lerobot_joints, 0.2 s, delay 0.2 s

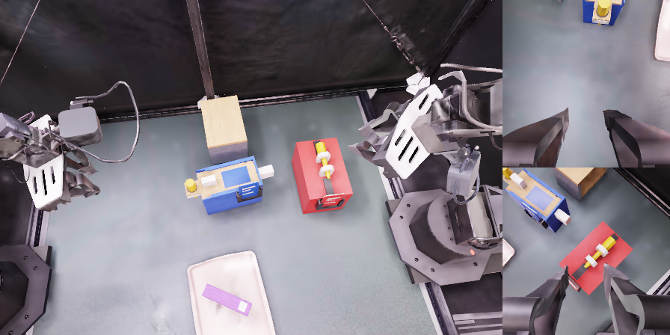R joints -12 -41 32 -17 73 -146, 120 -250 281, 35 36 -87, 71 -70 0, 32. L joints 31 -24 30 -4 65 15, 144 212 212, 7 -28 -96, -97 -25 1, 32. Camera -122 -38 732, 43 -6 -90, -14 -99 0
{"right_j1.pos": -11.7, "right_j2.pos": -40.6, "right_j3.pos": 32.1, "right_j4.pos": -17.2, "right_j5.pos": 73.2, "right_j6.pos": -145.9, "right_grip.pos": 60, "left_j1.pos": 31.1, "left_j2.pos": -23.8, "left_j3.pos": 30.3, "left_j4.pos": -4.1, "left_j5.pos": 65.5, "left_j6.pos": 15.3, "left_grip.pos": 59}

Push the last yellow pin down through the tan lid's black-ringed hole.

{"right_j1.pos": -11.7, "right_j2.pos": -40.6, "right_j3.pos": 32.1, "right_j4.pos": -17.2, "right_j5.pos": 73.2, "right_j6.pos": -145.9, "right_grip.pos": 60, "left_j1.pos": 33.0, "left_j2.pos": -27.8, "left_j3.pos": 32.1, "left_j4.pos": -3.3, "left_j5.pos": 68.5, "left_j6.pos": 13.6, "left_grip.pos": 60}
